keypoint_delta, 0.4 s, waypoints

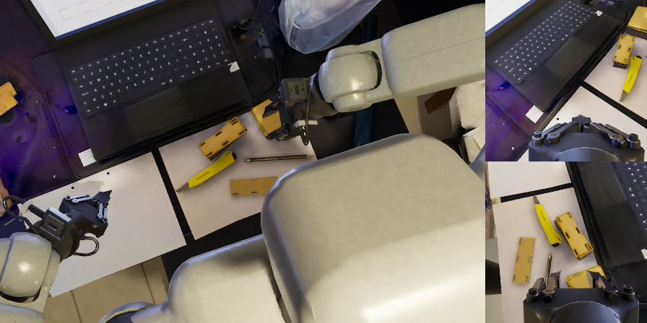R 50 1187 268, -38 92 -6, -17 -1 99, 42. L -257 1163 131, 26 82 51, 86 4 -51, 0. Camera 1283, 0 99 16, 100 0 0

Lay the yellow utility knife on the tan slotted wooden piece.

R348549435556506479504507467 L523518518509516458514517464
